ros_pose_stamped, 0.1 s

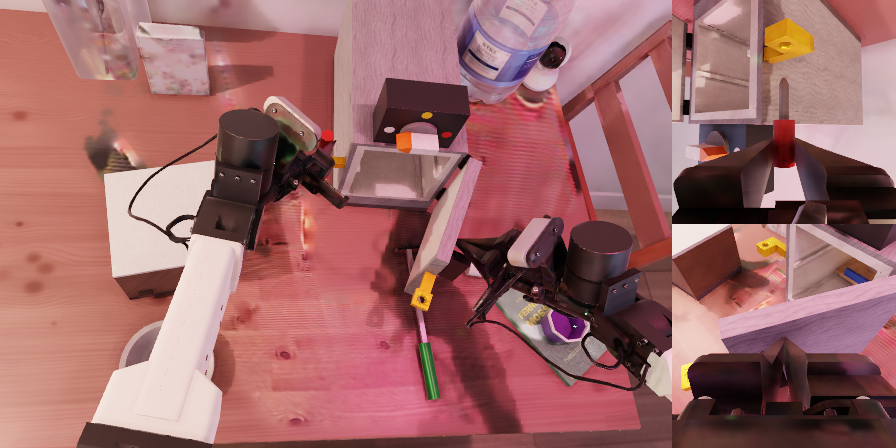R 394 -89 186, 58 60 -55, 72 -70 0, 0. L 528 98 225, 65 -63 -43, 70 72 -1, 17. Camera 147 201 847, 38 -16 -91, -6 -99 15
right_pose: {position: {x: 0.3942, y: -0.0890, z: 0.1862}, orientation: {x: -0.811, y: -0.342, z: -0.437, w: 0.185}}
right_gripper: {position: 0.0000}
left_pose: {position: {x: 0.5282, y: 0.0984, z: 0.2251}, orientation: {x: 0.316, y: 0.783, z: -0.204, w: 0.495}}
left_gripper: {position: 0.0169}

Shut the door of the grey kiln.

right_pose: {position: {x: 0.4159, y: -0.0624, z: 0.1919}, orientation: {x: -0.819, y: -0.310, z: -0.452, w: 0.168}}
left_pose: {position: {x: 0.5282, y: 0.0986, z: 0.2249}, orientation: {x: 0.316, y: 0.783, z: -0.204, w: 0.496}}
left_gripper: {position: 0.0000}
